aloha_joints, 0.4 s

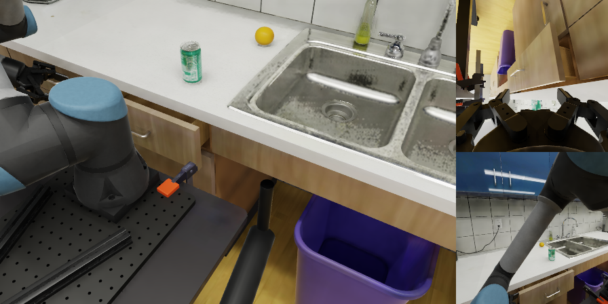R joints -112 -47 101 -92 -137 -25, 209 402 -23, 48 -77 -43, 87 49 9, 85. Camera -345 -482 586, 63 37 -68, 51 -86 0
[-1.949, -0.822, 1.762, -1.612, -2.387, -0.432, 1.00]

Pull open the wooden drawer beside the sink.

[-1.978, -0.744, 1.722, -1.664, -2.408, -0.457, 1.00]
